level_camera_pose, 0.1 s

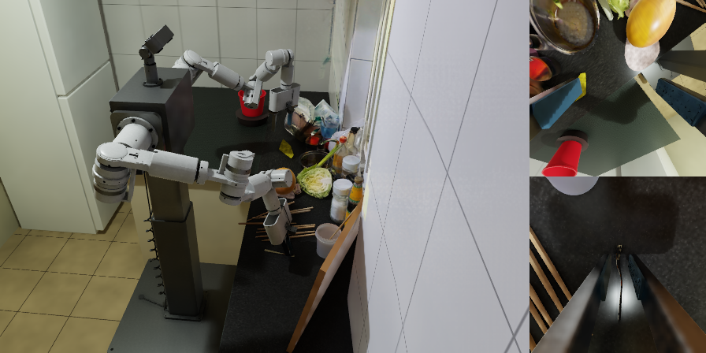R 90 1135 1173, 29 95 -10, -30 0 -95, 22. L 77 905 1736, -7 100 -1, -72 -6 -70, 94. Camera 1165, 0 56 83, 100 0 0
R522784543529595490470500405022 L519726684493600499428494430094

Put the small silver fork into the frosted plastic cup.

R522784543530595491470500405022 L520726684
